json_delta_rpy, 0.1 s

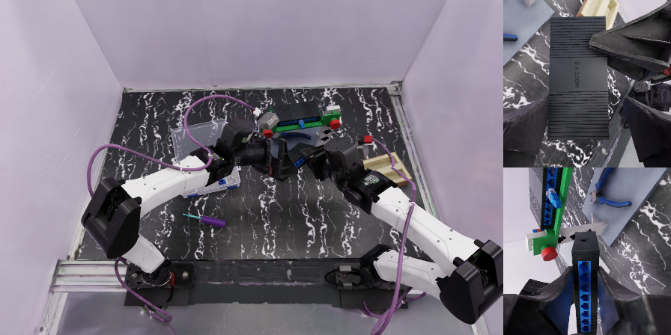R 296 -128 199, 83 18 -53, -43 -40 -81, 27. L 264 -58 196, 33 -84 -44, -61 -54 57, 86. Camera -186 13 939, 51 2 -86, 1 -100 -2

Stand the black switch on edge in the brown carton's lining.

{"right": {"grip": 0.16}, "left": {"position": {"x": 0.1, "y": 8.1, "z": 8.5}, "rotation": {"roll": 0.1, "pitch": 0.1, "yaw": -0.1}, "grip": 1.00}}
